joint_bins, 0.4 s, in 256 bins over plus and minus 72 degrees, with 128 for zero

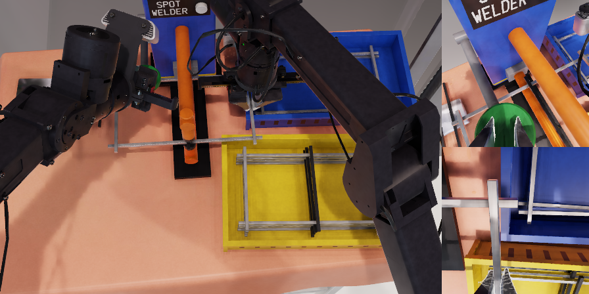R joints 28 136 129 -81 -2 27, 417 -89 105, -3 2 -100, -1 -100 -2, 5. L joints -27 98 75 -18 -1 0, 437 78 187, 64 -34 -69, -45 -89 1, 16. Camera 1 -3 868, 41 -4 -91, -8 -100 1

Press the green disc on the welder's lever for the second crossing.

128 129 130 126 127 128 0 128 128 126 131 128 129 48
